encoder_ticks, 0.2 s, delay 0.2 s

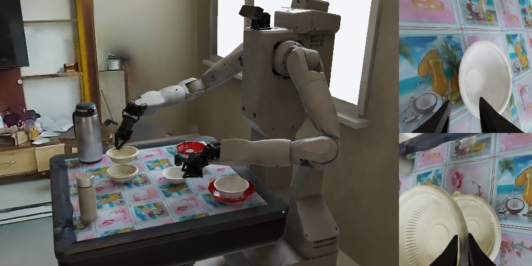R joints -44 -36 52 77 -103 -40 -25, 754 -123 143, 50 47 -72, 9 -86 -50, 10. L joints 12 51 -40 -108 97 36 -16, 506 128 80, 39 -64 -67, -21 -76 61, 30. Camera 999 1707 874, -32 -88 -34, -94 34 0
1545,1640,2635,2925,872,1591,1758,10,2184,2627,1594,822,3154,2456,1863,30

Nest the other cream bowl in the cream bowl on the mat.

1554,1648,2646,2885,904,1611,1801,6,2180,2628,1592,818,3145,2449,1865,31
